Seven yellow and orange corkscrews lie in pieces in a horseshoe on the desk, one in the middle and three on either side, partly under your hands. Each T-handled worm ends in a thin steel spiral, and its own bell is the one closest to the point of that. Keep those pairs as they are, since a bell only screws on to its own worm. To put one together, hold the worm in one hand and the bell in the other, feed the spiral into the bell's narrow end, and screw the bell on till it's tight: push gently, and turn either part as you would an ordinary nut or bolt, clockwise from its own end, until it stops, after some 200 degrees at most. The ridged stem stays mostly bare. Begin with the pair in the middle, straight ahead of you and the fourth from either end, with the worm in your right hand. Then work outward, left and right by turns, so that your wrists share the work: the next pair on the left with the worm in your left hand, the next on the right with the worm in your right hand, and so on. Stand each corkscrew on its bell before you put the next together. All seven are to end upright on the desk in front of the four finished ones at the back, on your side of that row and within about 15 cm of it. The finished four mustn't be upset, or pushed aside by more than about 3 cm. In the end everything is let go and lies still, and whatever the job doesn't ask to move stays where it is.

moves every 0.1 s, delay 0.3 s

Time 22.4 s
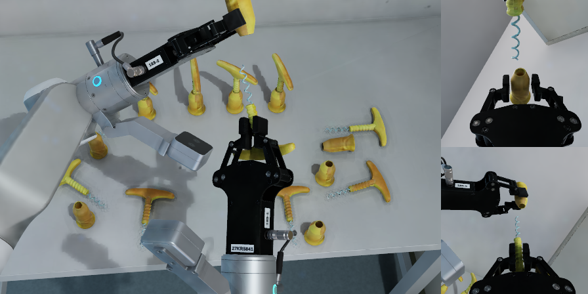C559 R508630338504465593576440474010e573679247 L504612358584447512532565569028e420648275

R501498501
hold
hold
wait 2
R500498502
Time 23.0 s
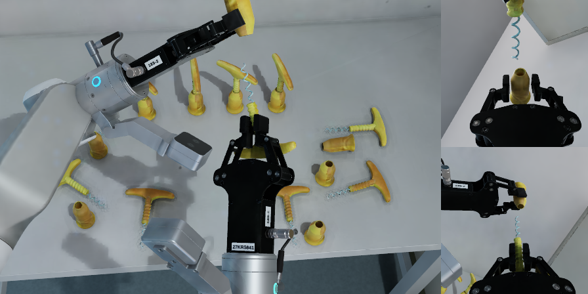C559 R508629338504464593576441474010e573679247 L503612358584446512532565569028e420648275

R500497504
R501496505499501501491
R501496506
R500496504
R500497505
R500497506499501500491
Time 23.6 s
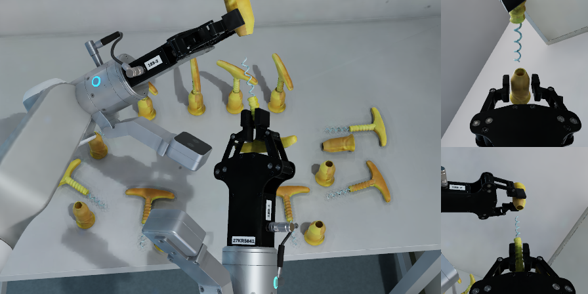C559 R508628339505465594576441474010e573679248 L503612358584446512532565569028e420648275

R501497504
R500496504
R499496505
R499496504
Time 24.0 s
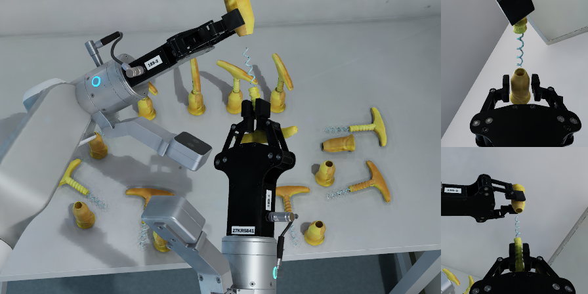C559 R508626341506466594576441474010e572678250 L503612358584446512532565569028e420648275

R499497504
R498497506
R498496505
R498496505
